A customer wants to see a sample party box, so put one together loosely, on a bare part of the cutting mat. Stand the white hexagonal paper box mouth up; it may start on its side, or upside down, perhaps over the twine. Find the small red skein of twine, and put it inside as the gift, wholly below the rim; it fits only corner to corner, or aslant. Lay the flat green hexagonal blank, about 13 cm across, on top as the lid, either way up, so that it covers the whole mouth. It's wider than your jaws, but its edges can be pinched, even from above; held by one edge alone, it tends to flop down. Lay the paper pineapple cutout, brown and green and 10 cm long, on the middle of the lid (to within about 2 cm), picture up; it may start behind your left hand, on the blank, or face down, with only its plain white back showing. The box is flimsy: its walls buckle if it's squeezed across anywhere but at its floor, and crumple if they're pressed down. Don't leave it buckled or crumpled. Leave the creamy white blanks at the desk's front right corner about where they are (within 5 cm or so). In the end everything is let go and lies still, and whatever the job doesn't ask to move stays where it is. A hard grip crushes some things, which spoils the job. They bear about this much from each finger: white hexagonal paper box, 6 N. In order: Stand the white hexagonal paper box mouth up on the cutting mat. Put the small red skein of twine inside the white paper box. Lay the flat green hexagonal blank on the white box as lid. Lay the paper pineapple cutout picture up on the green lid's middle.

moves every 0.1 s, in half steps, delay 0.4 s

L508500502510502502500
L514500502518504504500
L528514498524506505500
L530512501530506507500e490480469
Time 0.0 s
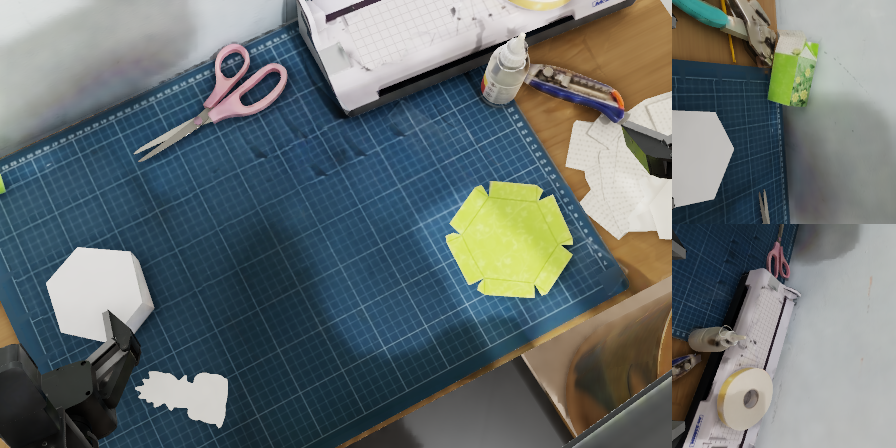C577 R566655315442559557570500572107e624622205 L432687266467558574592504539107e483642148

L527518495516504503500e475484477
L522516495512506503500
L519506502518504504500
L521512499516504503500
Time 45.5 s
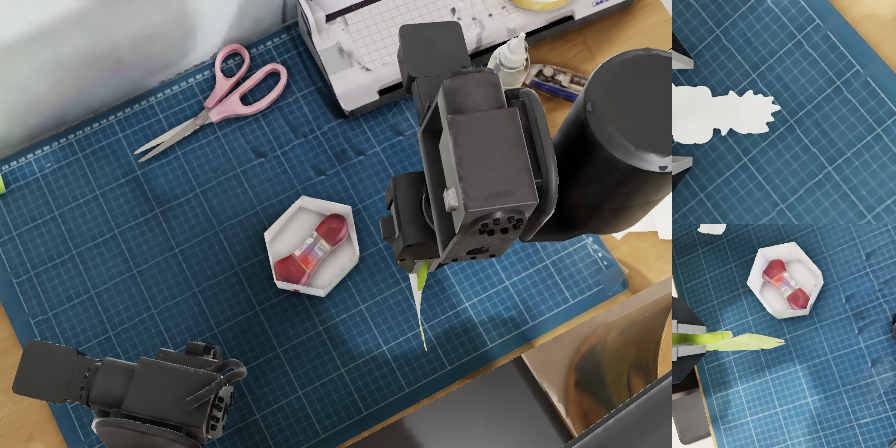C577 R516666278493599487599508507009e602607309 L466703248500600500522500598065e417617191

R488506507506522492492e445478518
R494506513508520493492e448476515
R497506516512520494492e452476513
R503506517512516493492e458480509
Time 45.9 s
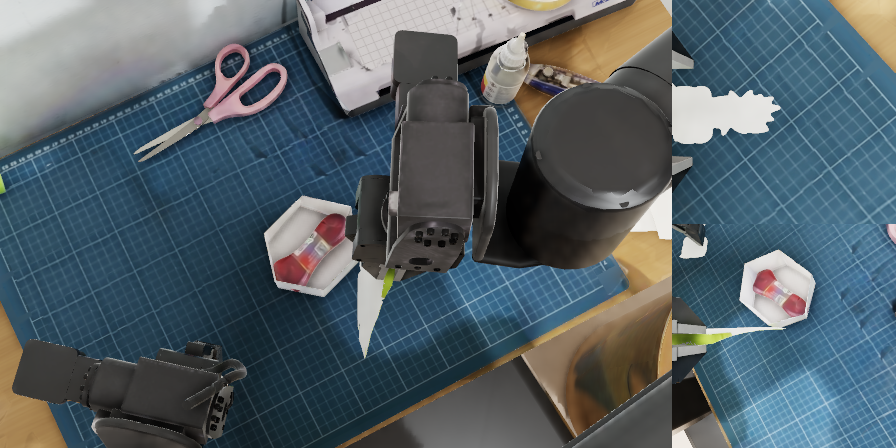C577 R511667277494599489599505488009e590604313 L466703248500600500522500598065e417617191

R503504512510512494492e466482506
R503502512507510494492e476486504
R500502509505504498492e486490502
R500502504e495496502
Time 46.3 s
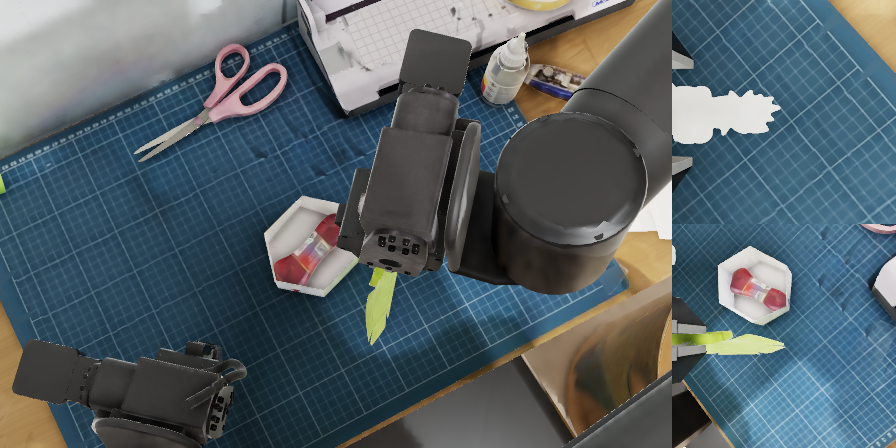C577 R511668280498600496596501473009e581600316 L466703248500600500522500598065e417617191

hold
hold
hold
hold
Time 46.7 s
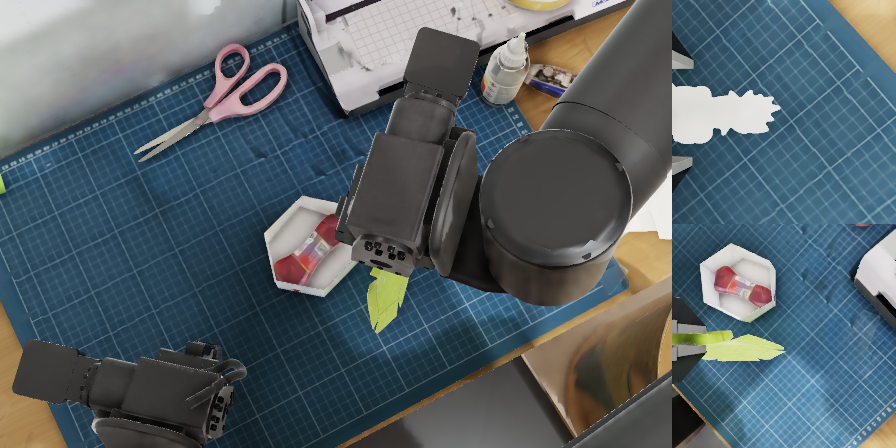C577 R512669282500600500595500469009e577598317 L466703248500600500522500598065e417617191

hold
hold
R488500503
R477500507
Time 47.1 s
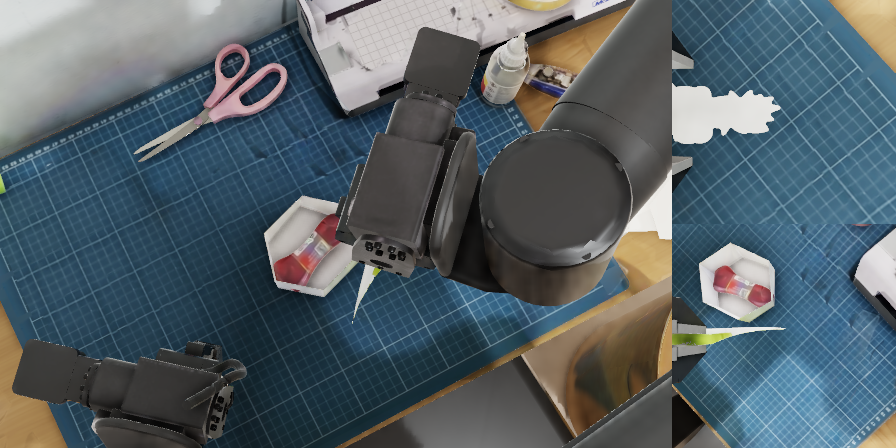C577 R512669282500600500595500469009e577598317 L466703248500600500522500598065e417617191

R472500509
R472500509
R472502509
R472502509
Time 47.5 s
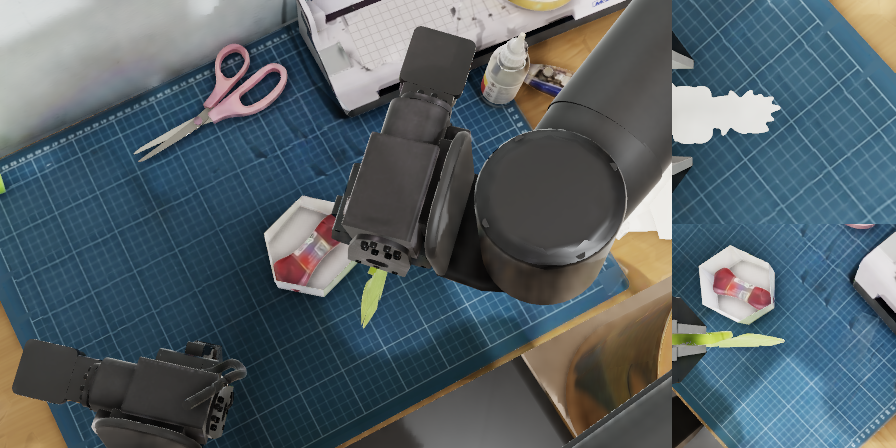C577 R509669282500600500595500470009e576598317 L466703248500600500522500598065e417617191

R480502506
R480504504
R478508505
R472508507
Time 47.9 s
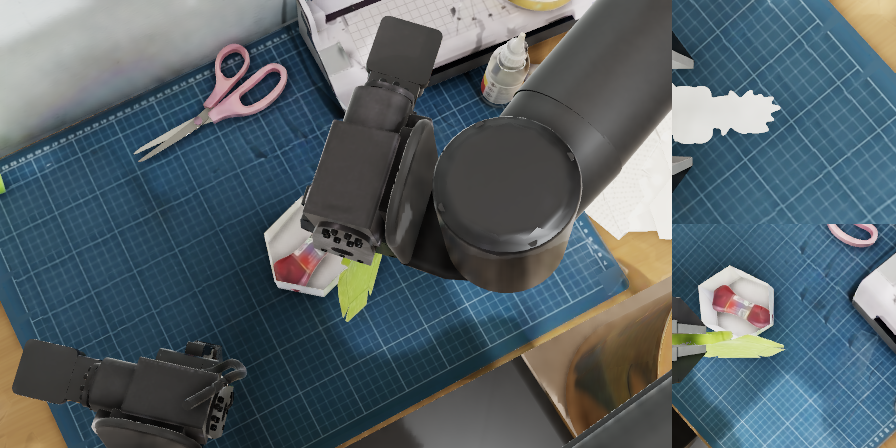C577 R503669285500600500595500470009e572598316 L466703248500600500522500598065e417617191

R472508507
R480506504
R480510504
R478512505
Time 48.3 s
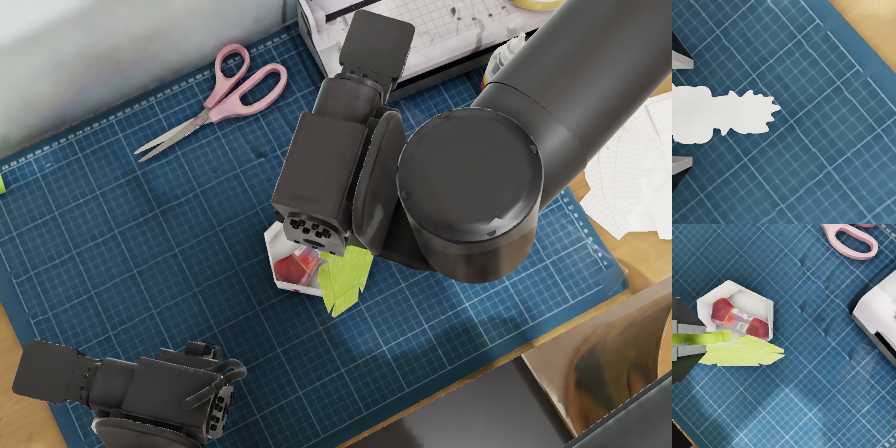C577 R499670286500600500595500470009e569599316 L466703248500600500522500598065e417617191

R475514506
R475514506
R480512504
R483514503
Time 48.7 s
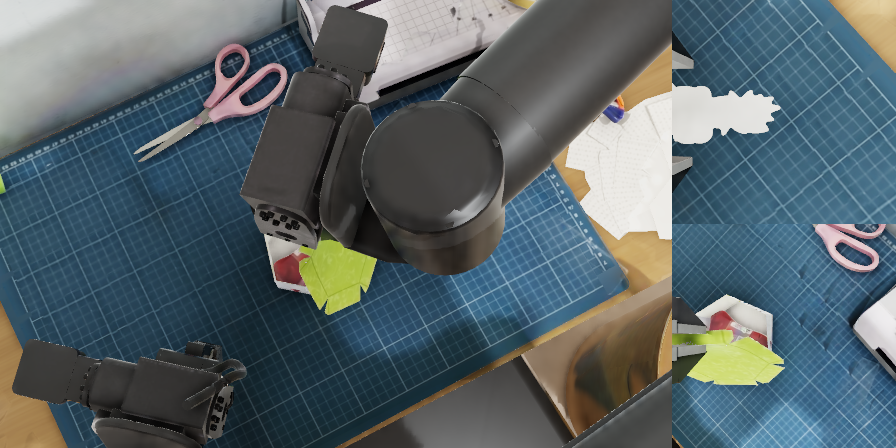C577 R494672288500600501595500470009e566600315 L466703248500600500522500598065e417617191

R480518504e489522490
R480522504e488524488
R481524502
R484516501
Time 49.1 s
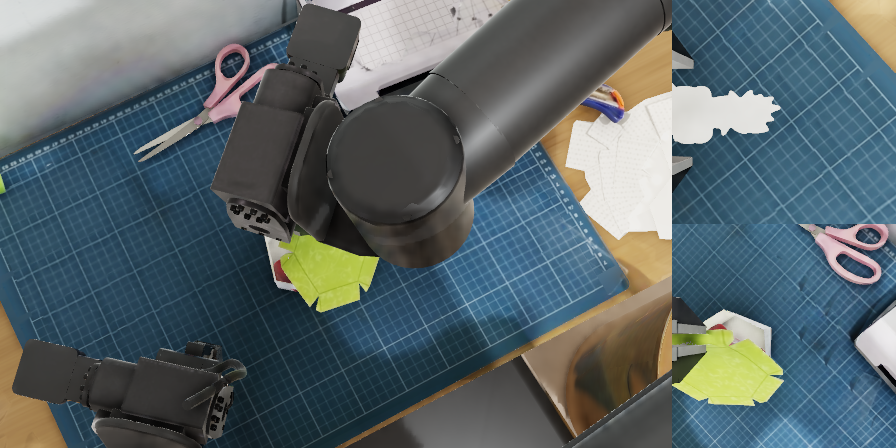C577 R490674289500600501595500470009e563601314 L466703248500600500522500598065e417617191

R486518502
R486522502
R488524501
R491522500
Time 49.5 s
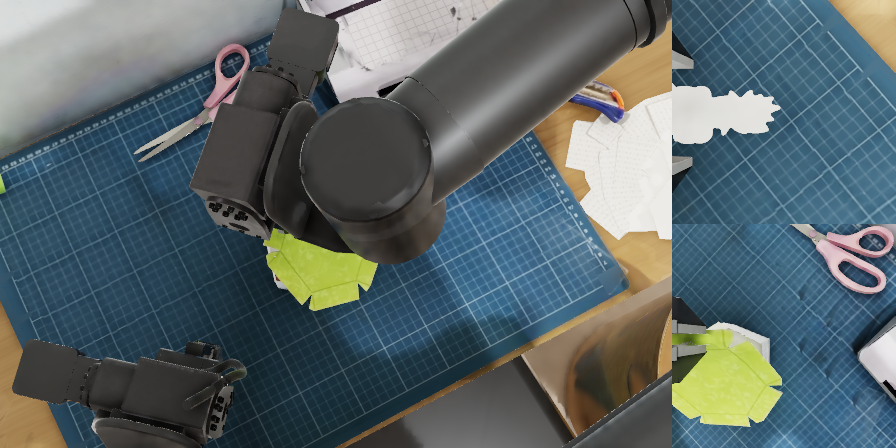C577 R486678290500600500595500470009e561604312 L466703248500600500522500598065e417617191

R493522501
R496516498
R497514496e500518491
R497516496e500520491
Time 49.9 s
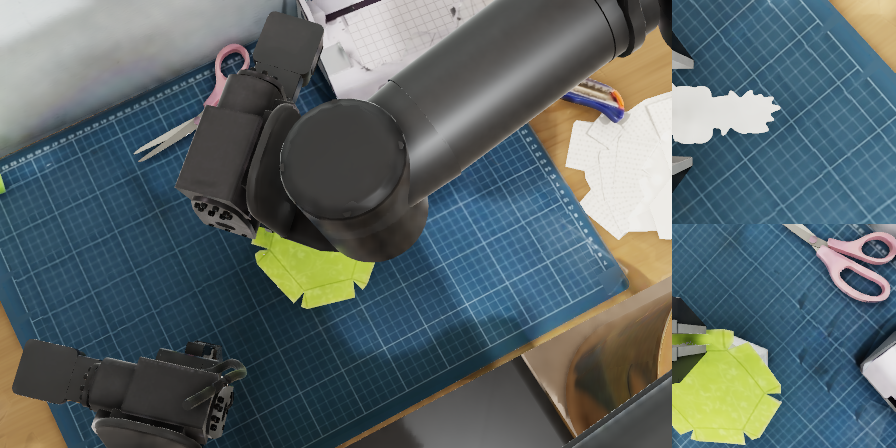C577 R483681291500600501595501470009e559606311 L466703248500600500522500598065e417617191

R497518496
R498514499
R498512499
R498512499
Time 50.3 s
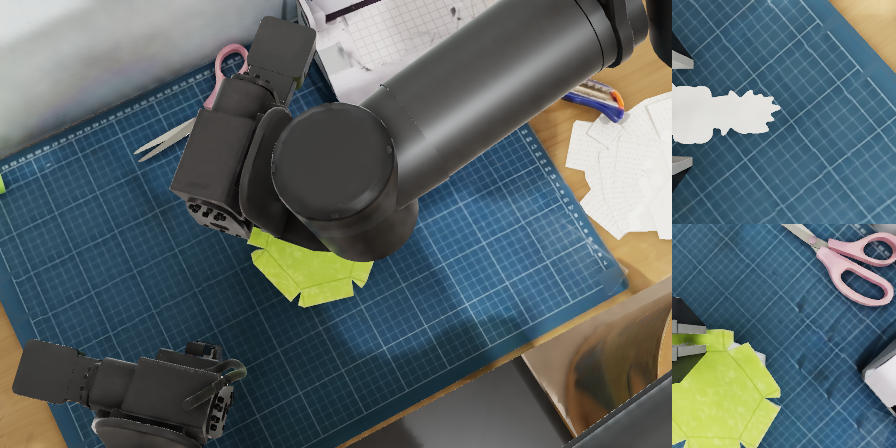C577 R482684291500600500595500470009e558608310 L466703248500600500522500598065e417617191

R497514496
R499514497
R499512497
R500508500
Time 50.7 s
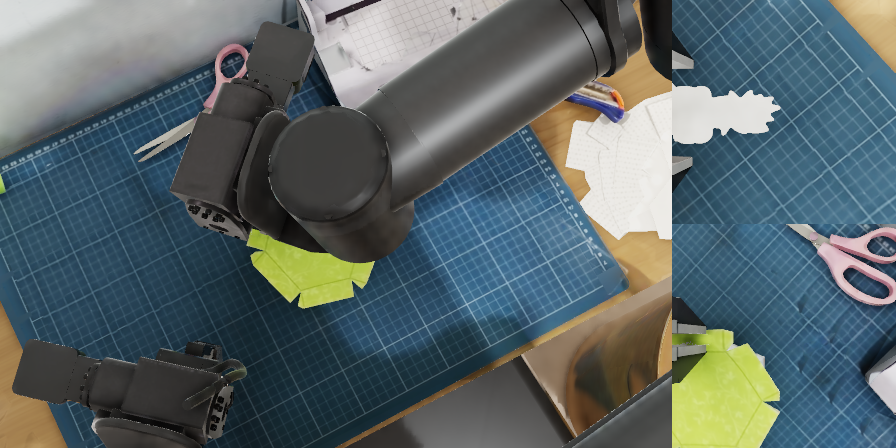C577 R481686292500600500595500469009e558610309 L466703248500600500522500598065e417617191

R499508497
R499512497
R499514497
R501512498
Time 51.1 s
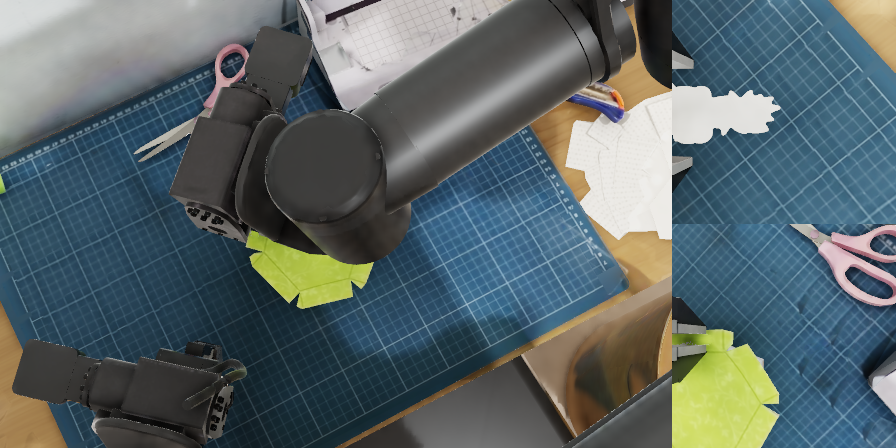C577 R481688292500600500595500469009e557610309 L466703248500600500522500598065e417617191

R501512498
R499512497
R499508497
R501504498
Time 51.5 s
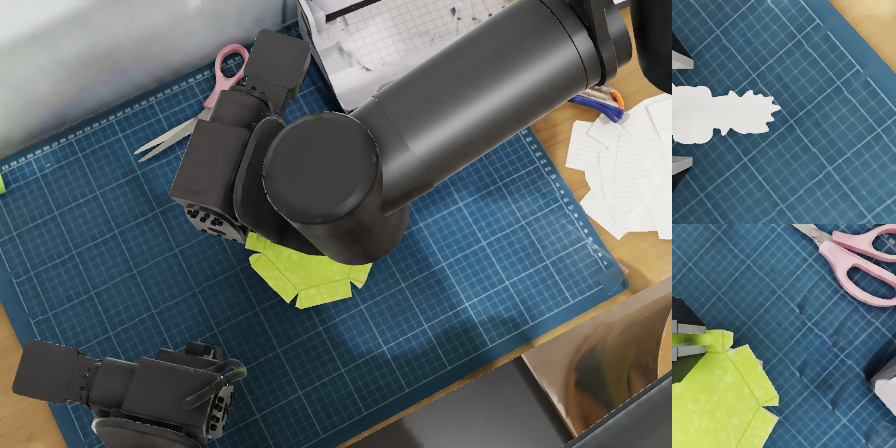C577 R481690292500600500595500469009e557611308 L466703248500600500522500598065e417617191

Re504510495
Re504510495
R504504497
hold
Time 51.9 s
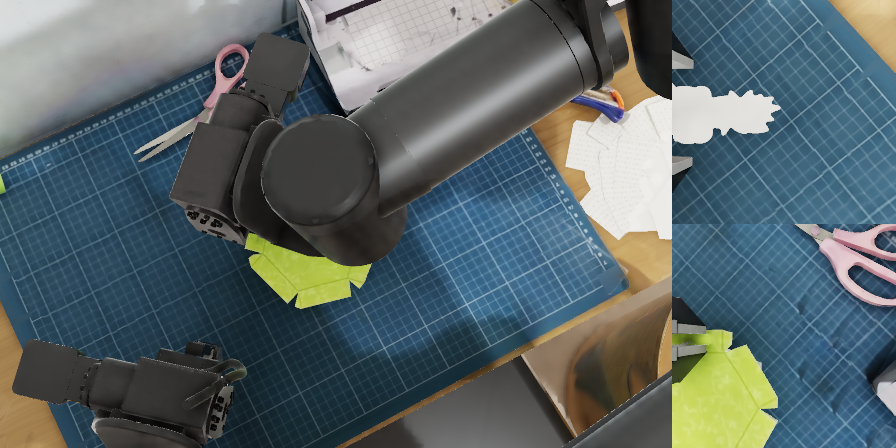C577 R480691292500600500595500469009e557612308 L466703248500600500522500598065e417617191

hold
hold
hold
hold
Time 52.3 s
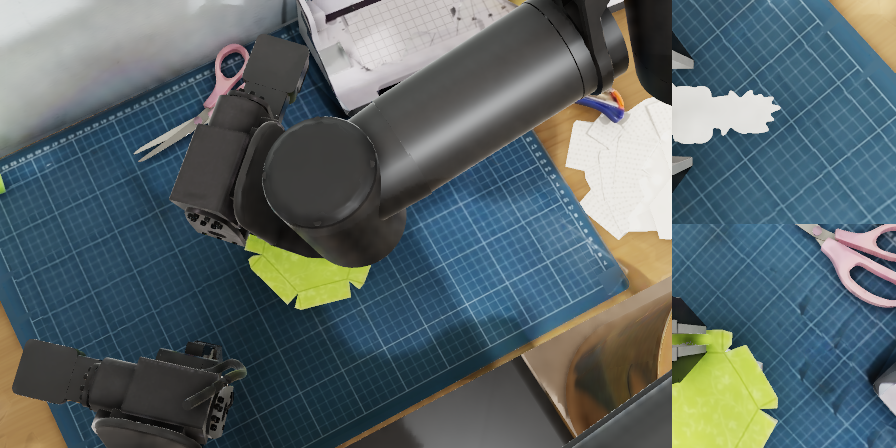C577 R480691292500600500595500470009e557613307 L466703248500600500522500598065e417617191

hold
hold
R500500500500500500518
R500500500500500500518
R500500500500500500515
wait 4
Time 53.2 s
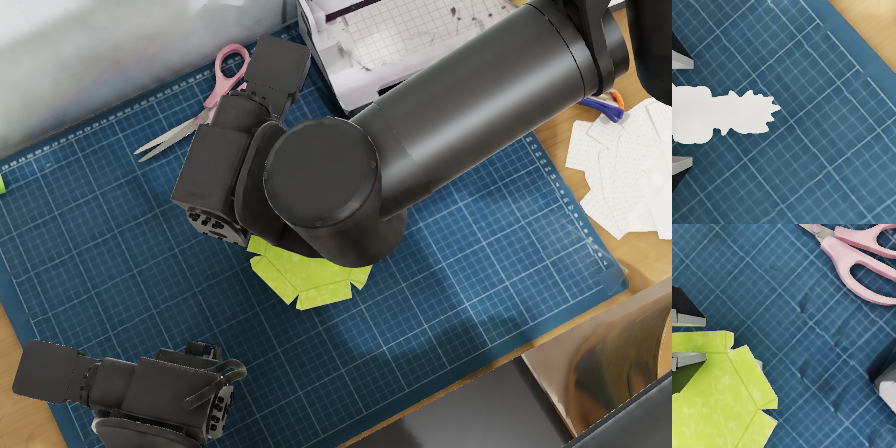C577 R481692292500600500595500470025e557613307 L466703248500600500522500598065e417617191

R500472500
R500444500
R505434503501500503517
R521442503501500503517
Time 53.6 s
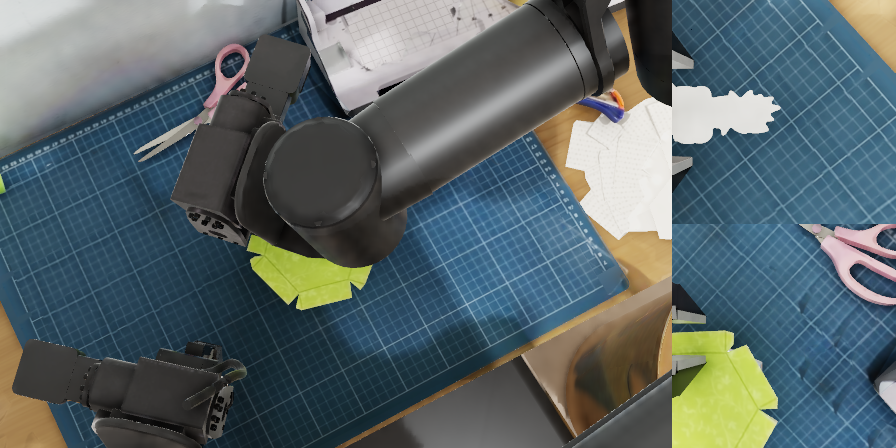C577 R481692292500600500595500470026e558612308 L466703248500600500522500598065e417617191

R525460503500500500525
R521472503500500500517
R513486502500500500510
R504494500e501486507
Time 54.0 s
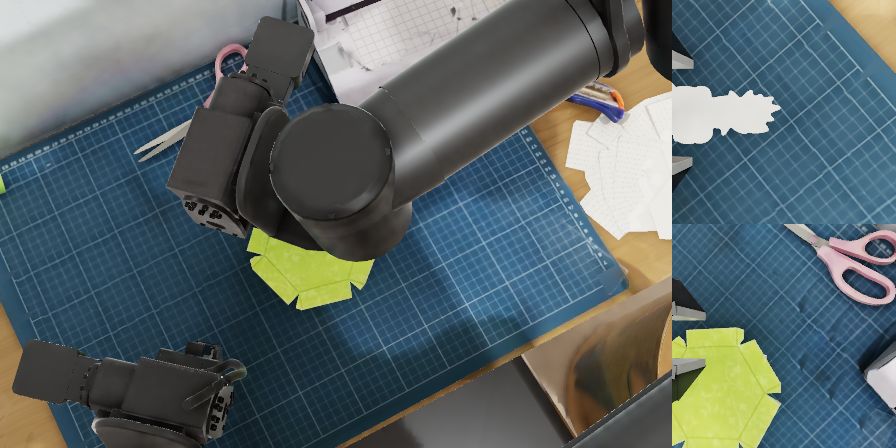C577 R483681292500600500595500469039e559609310 L466703248500600500522500598065e417617191

Re496488505
hold
hold
hold
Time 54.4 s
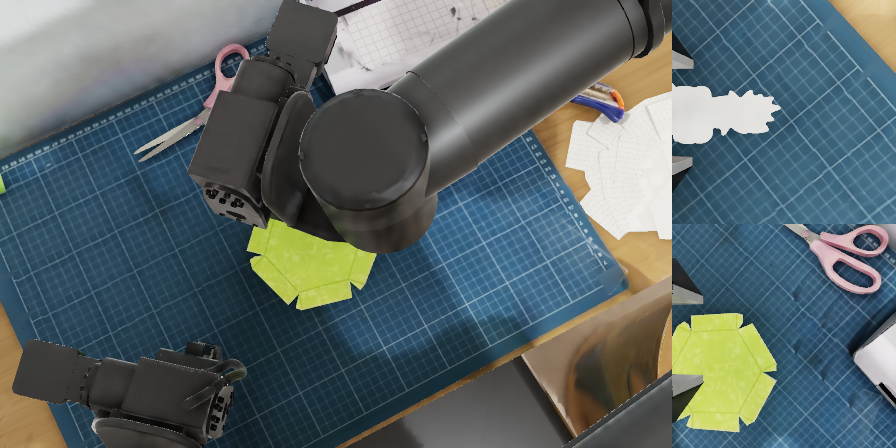C577 R486678292500600499595499468055e562607312 L466703248500600500522500598065e417617191

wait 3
L502506501
L501510503
L500514500
L502514496
L502516496
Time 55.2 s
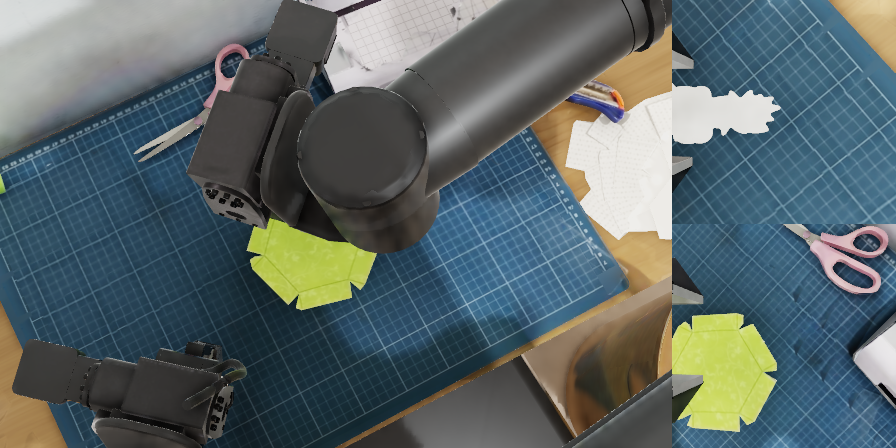C577 R486678292500600500595500469055e562605312 L466703249500600500522500598065e417617191

L502516496
L502514496
L502514496
L502514496
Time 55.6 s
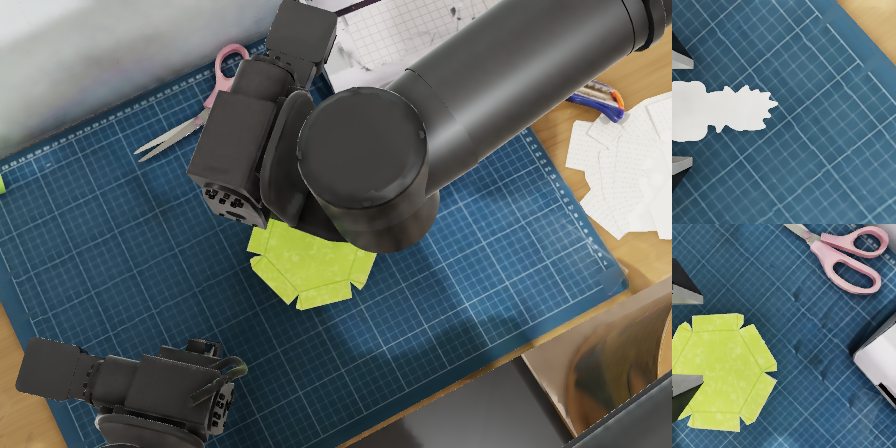C577 R486678292500600500595500469055e562605312 L466706249500600501522500598065e417618192

L503512495
L503508495
L502508496
L502508496
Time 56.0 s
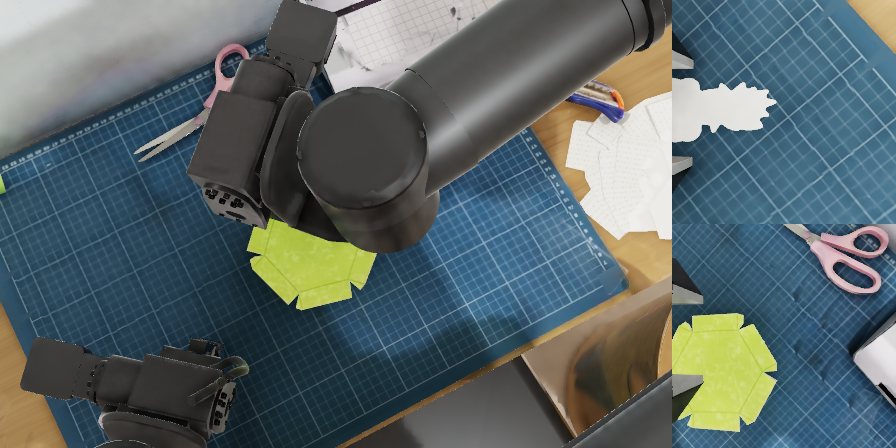C577 R486678292500600500595500469055e562605312 L465708249500600501522500598065e418618192

L502506496
L502506496
L502506496
L502506496
